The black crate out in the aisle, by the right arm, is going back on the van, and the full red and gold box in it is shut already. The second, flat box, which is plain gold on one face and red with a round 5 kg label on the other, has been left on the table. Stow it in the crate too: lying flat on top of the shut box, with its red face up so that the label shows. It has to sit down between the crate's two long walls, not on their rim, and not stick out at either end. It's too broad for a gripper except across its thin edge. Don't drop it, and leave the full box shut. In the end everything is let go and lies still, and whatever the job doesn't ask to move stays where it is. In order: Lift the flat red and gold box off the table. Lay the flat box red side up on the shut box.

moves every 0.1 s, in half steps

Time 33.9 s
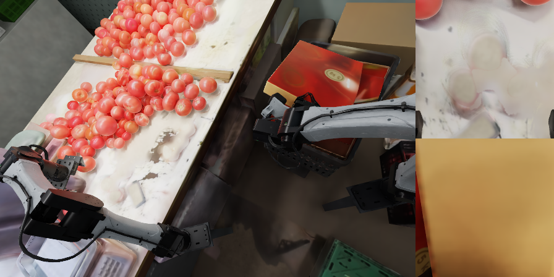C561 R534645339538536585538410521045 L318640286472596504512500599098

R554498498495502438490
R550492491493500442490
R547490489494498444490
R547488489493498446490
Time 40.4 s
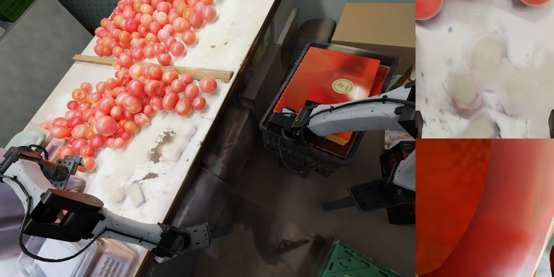C561 R544674337538569562533427560097 L318640286472596504512500599098

R457504483477498538500
R455488482484500532500
R453470481492500527500
R450456479496502523500
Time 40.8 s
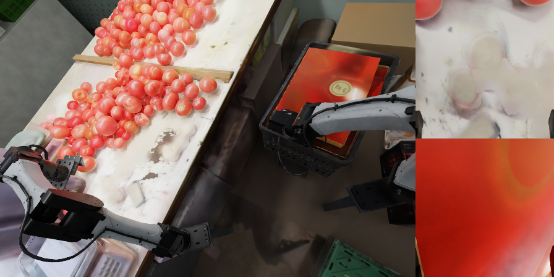C561 R542674333534576555536436567097 L318640286472596504512500599098

R443436471501502523500
R444422465502504522500
R446402457502506522500
R449388451501508519500
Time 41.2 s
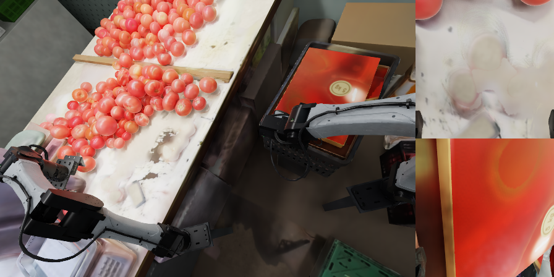C561 R534663327530577557536436568097 L318640286472596504512500599098

R460374453499508518500
R470368456499510515500
R490406469496510511500
R500448479497510510500
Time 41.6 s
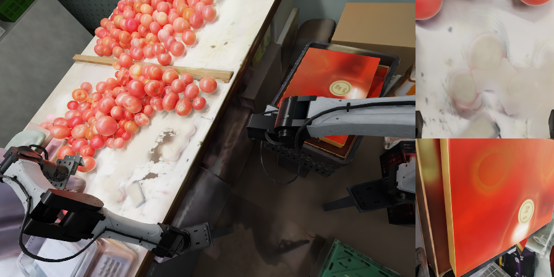C561 R529645322528577558538436566097 L318640286472596504512500599098

R507486488495508509500
R498494492496506511500
R489494494497506514500
R487496495498504517500
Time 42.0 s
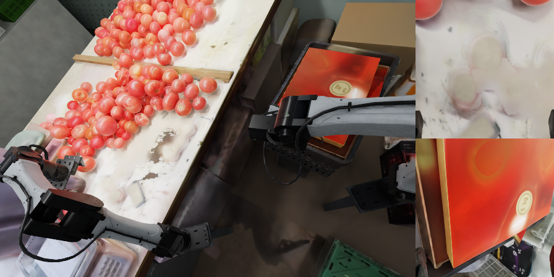C561 R531645321531577556538436567097 L318640286472596504512500599098

R486494497499504515500
R486492501499502513500
R487494502500502512500
R489496503501500507500
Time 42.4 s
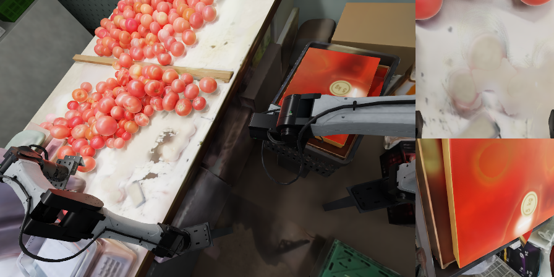C561 R530644320528579555542439567097 L318640286472596504512500599098

R492498502
R496498503
hold
hold
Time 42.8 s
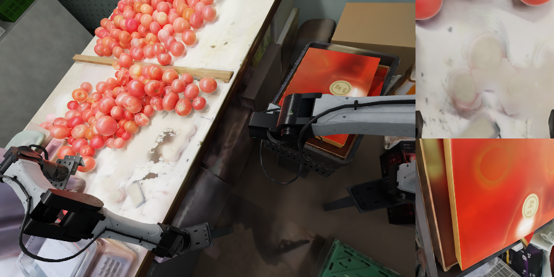C561 R529644320526579555543439567097 L318640286472596504512500599098

hold
hold
hold
hold
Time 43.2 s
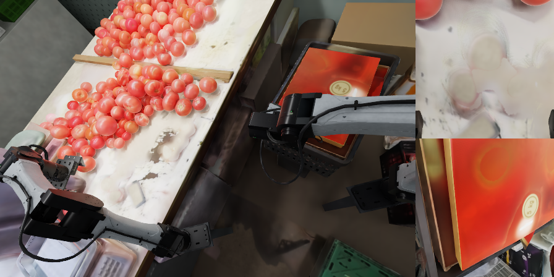C561 R529644320526579555543439567097 L318640286472596504512500599098

hold
hold
hold
hold
